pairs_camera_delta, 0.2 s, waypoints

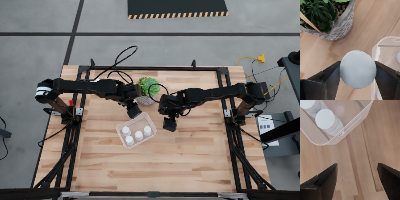R 83 94 964, -38 44 81, 21 -81 54, 47. L -89 17 967, 31 21 92, 51 79 -35, 37. Camera 1046, 1 -42 -91

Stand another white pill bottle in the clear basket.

R: position x=+4 y=-3 z=-1 rotation rx=-0.1 ry=+1.0 rz=+1.9 grip=-1 | L: position x=+7 y=+10 z=-5 rotation rx=+0.0 ry=+0.2 rz=+0.4 grip=-11
